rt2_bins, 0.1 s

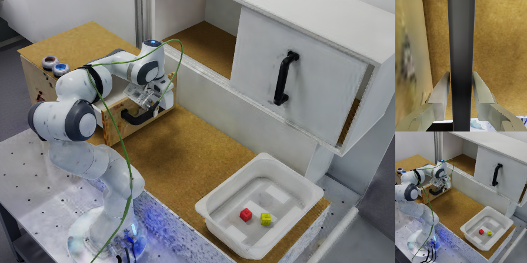R 319 160 148, 0 0 -100, 2 -100 0, 29. Camera -609 -882 1300, 57 48 -67, 69 -72 6

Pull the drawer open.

0 128 128 128 128 128 128 89
